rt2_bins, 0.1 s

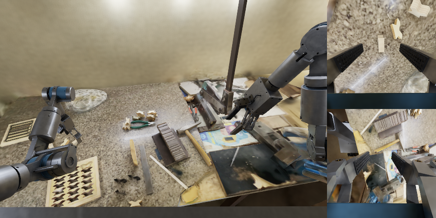R 436 -270 327, 14 19 -97, 99 0 14, 59. L 568 513 50, 7 13 -99, 52 84 15, 91. Base. Camera 50 -4 806, 71 0 -71, 0 -100 0

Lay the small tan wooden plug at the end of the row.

0 128 128 128 128 128 128 92 124 119 128 131 129 122 1 128 128 128
